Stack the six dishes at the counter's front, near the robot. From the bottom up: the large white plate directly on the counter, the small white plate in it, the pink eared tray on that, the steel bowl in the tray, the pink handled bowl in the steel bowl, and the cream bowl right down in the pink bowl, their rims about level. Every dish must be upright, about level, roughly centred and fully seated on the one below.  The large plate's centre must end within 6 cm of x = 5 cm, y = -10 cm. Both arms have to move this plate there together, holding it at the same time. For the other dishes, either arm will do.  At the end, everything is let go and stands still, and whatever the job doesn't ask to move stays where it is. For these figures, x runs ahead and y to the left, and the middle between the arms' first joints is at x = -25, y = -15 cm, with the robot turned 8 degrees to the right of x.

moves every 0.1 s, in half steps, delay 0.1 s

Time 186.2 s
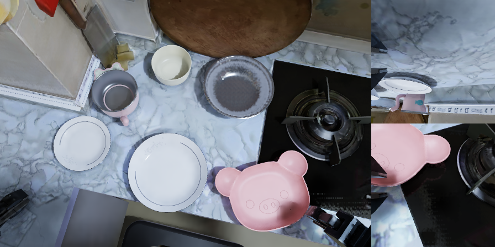C571 R573679255475590537573542446021e613613158 L404688268553548569528412539020e401622172

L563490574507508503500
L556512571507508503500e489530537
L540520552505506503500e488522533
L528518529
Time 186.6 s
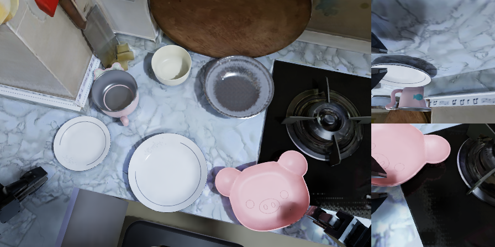C571 R573679255475590537573542446021e613613158 L415688282555547569532412534020e400626176

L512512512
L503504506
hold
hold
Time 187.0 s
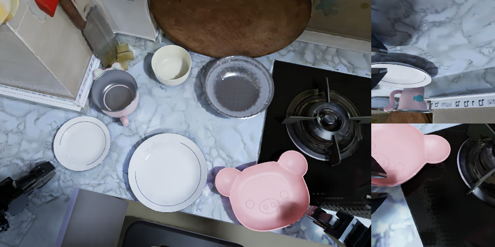C571 R573679255475590537573542446021e613613158 L416690283556547568533412534020e400628178

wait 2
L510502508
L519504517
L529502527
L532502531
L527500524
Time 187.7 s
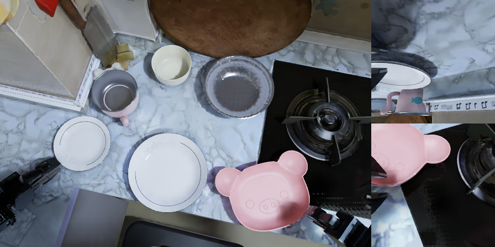C571 R573679255475590537573542446021e613613158 L420691288555548568534412534020e401630180

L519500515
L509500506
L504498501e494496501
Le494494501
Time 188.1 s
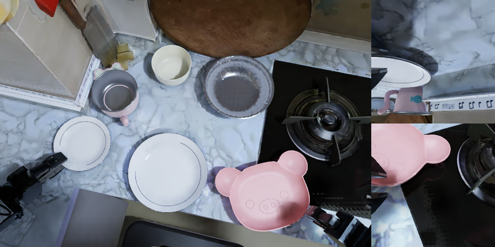C571 R573679255475590537573542446021e613613158 L422691290555547569533412534020e401632181

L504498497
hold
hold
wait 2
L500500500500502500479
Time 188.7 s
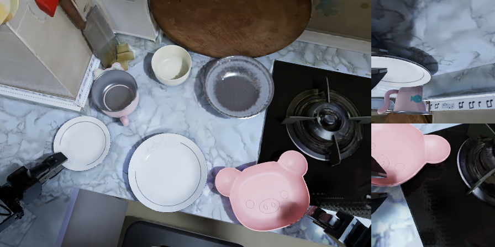C571 R573679255475590537573542446021e613613158 L422691289556547568533412534016e401631181

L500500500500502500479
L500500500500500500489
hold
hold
